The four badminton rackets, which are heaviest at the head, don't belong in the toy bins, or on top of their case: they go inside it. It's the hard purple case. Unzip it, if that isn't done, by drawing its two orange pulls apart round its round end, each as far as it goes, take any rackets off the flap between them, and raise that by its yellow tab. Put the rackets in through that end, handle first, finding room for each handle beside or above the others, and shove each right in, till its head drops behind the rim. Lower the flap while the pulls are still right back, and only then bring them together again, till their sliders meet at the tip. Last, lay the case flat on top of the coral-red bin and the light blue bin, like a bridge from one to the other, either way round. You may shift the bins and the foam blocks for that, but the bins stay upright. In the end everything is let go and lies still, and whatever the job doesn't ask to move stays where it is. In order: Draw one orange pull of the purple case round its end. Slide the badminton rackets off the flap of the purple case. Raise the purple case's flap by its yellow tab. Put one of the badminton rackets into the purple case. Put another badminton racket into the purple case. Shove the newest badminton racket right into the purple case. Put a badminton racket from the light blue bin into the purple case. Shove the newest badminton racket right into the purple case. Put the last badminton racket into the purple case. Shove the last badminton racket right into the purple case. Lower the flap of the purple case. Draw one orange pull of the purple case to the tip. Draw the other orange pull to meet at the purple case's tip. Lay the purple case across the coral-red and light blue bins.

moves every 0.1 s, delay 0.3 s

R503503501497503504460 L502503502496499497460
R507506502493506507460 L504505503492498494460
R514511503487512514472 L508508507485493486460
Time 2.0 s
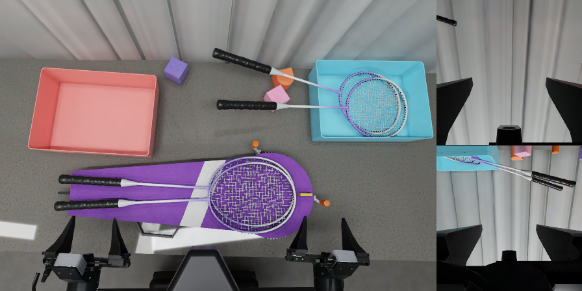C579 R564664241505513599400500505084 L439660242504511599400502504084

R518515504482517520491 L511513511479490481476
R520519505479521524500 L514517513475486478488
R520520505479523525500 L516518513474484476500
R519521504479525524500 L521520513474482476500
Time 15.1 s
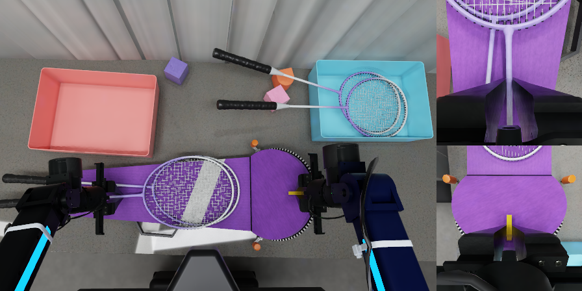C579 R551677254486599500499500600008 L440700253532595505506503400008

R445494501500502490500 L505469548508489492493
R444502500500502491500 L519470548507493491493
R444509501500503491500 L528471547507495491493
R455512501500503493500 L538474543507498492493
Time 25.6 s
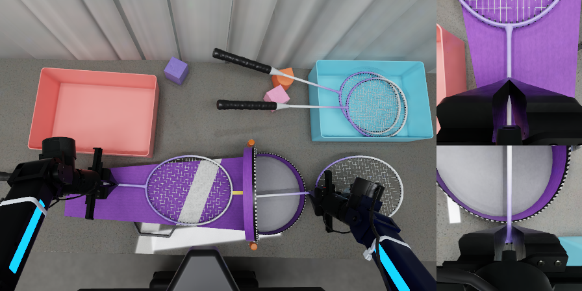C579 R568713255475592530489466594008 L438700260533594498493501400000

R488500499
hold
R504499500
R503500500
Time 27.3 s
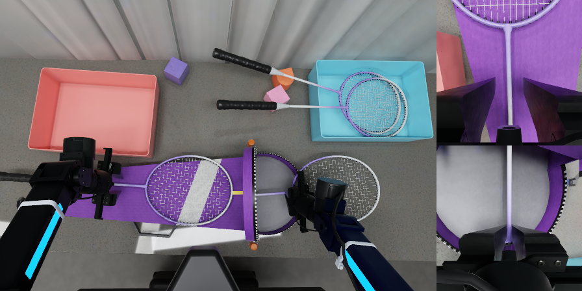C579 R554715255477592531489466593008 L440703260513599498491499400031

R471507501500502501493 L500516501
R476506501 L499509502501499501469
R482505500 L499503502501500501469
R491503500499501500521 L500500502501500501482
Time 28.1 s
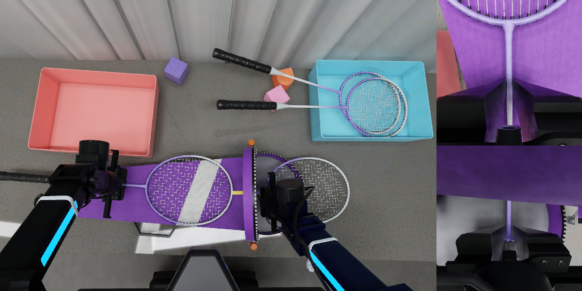C579 R538718255475591532491465593026 L440710260509600498492499400008

R499502497 L499497501
R500502497 L499488501
R500502498 L499481500
R500501498 L500476500
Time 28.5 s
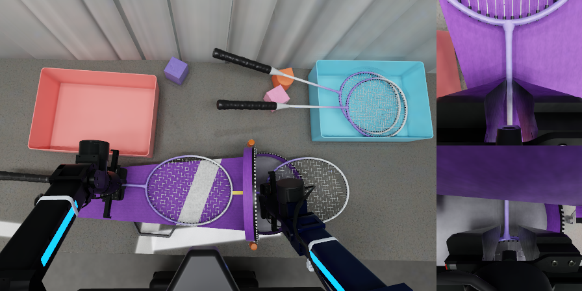C579 R538718255475591533491464593027 L440710260509600498492499400008

L502476498
L502482497
L502487497
L502493498
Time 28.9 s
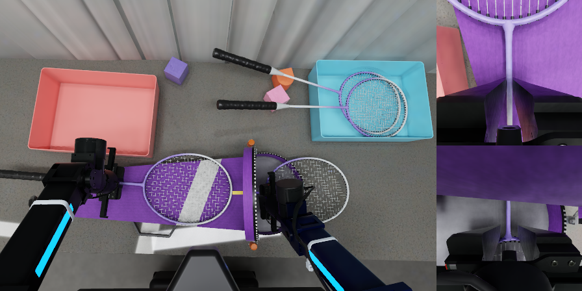C579 R538718255476592532491465593027 L440702261508600500492501400008

L502496499
L502497499
L502497499
L501497499
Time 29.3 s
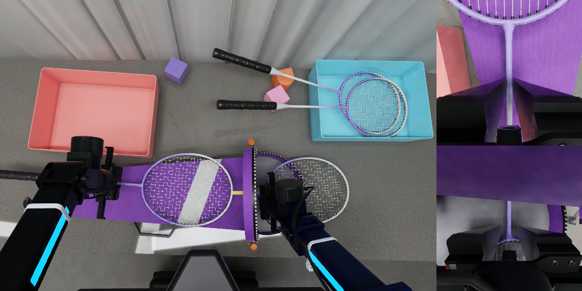C579 R538718255476592532491465593027 L440700260508600499492500400008

L502498499
L502498500
hold
hold
hold
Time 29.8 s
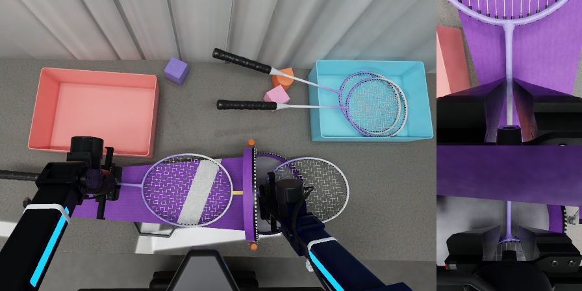C579 R538718255476592532491465593027 L440699260508600499492500400008

hold
hold
R502494501495502500500
R504488501490503499500
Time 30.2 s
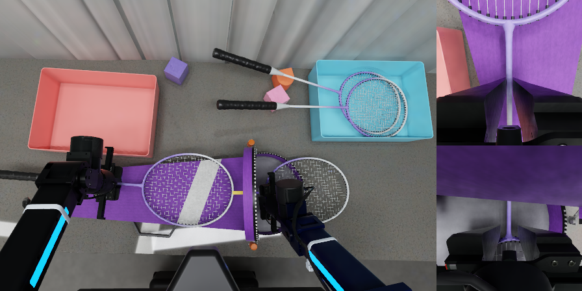C579 R538718255476592532491465593027 L440699260508600499492500400008

R513477501481505496500
R521471499473507493500
R543477495476507489491
R560487489481505487491
R576495491489503484494
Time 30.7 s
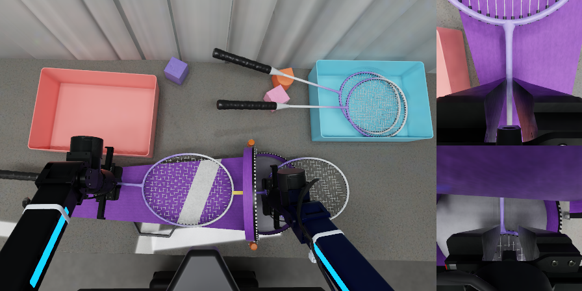C579 R541709258481597516495483598027 L440699260509600499492500400008

R580497497495500484500
R584498500498499483500
R584497501498498483500
R582498502498498484500
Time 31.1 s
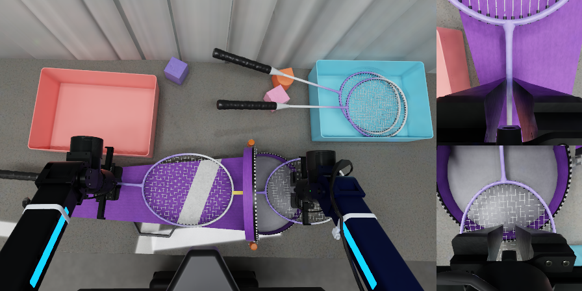C579 R563706257497600502501498600018 L440699260509600499492500400008

R581499503498498484500
R566509503499498487500
R552518503500498490500
R523525503500498494500
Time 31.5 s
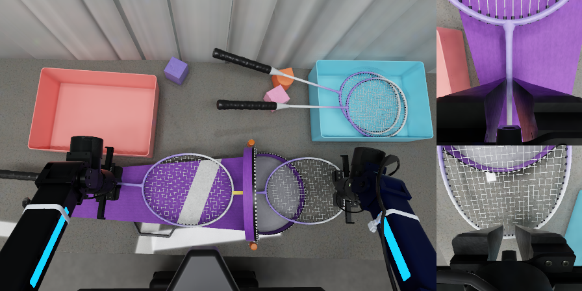C579 R598705258519598500501500600018 L440699260509600499492500400008

R503526503500498497500
R480518501
R467510500
R460503500 L498496504501498499493
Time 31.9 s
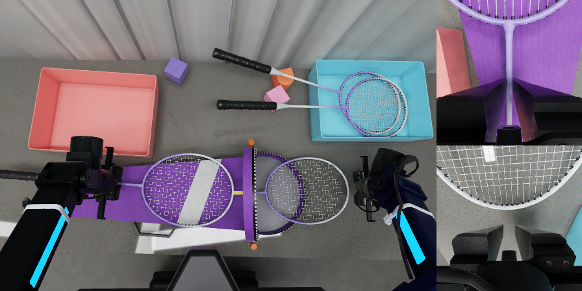C579 R609712258528596500500500600018 L440699260509600499492500400008

R458500500 L496493508502496499493
R458500498 L492483519504491497493
R457501497 L489476526506488495493
R461501496 L492473531507487493493
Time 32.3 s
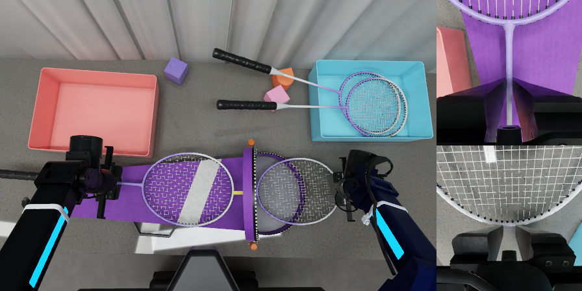C579 R597715257529596500497500600018 L440698261509600500493501400008

R464501495 L498474531507487493493
R469501495 L508475532506488493493
R473501496 L514477532506489493493
R478501496 L522479531506491494493
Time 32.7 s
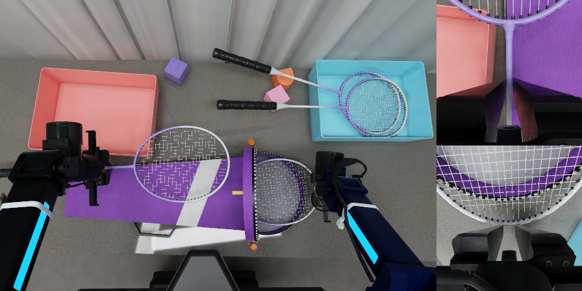C579 R581715257529596502497499600018 L437688272514598511508510401008

R482500496 L528481530506493495493
R489489495 L534483529505495495493
R495477495500501501500 L536484527505496496493
R488462488506499500514 L538486524505498497493
